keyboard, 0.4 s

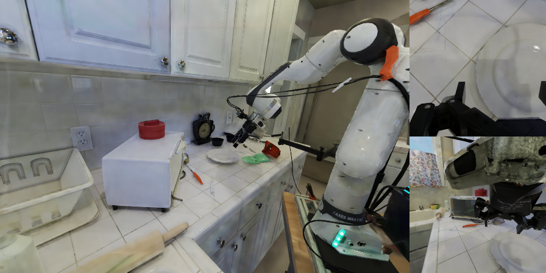R 183 325 889, -59 81 -4, 5 8 100, 88. Camera 448, 2 30 95, 100 -6 0

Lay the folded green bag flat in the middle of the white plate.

> d43 f3 w19 i3 q6 l9
